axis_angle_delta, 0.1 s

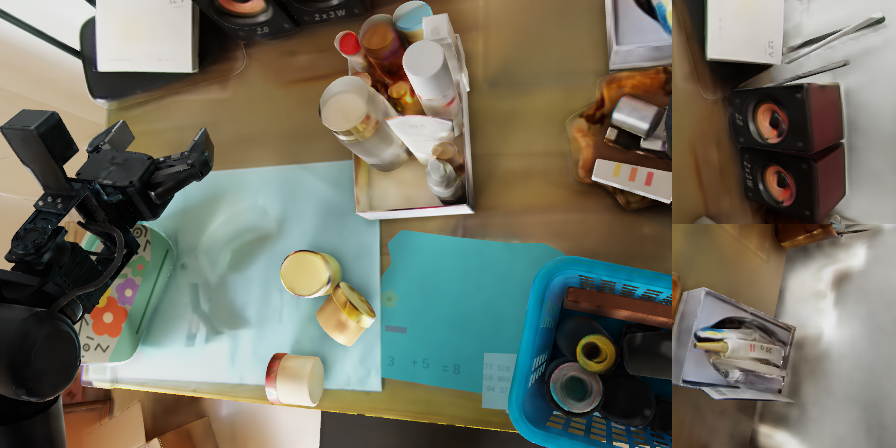R 468 -331 163, 80 23 -56, 28 -96 0, 107. L 460 221 152, 81 -12 -57, -14 -99 1, 107. Camera 290 -186 691, 10 35 -93, 4 -94 -35

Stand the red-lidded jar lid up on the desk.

left position: -1.3 -0.5 0.1; rotation: 0.16 0.99 0.02 3.1
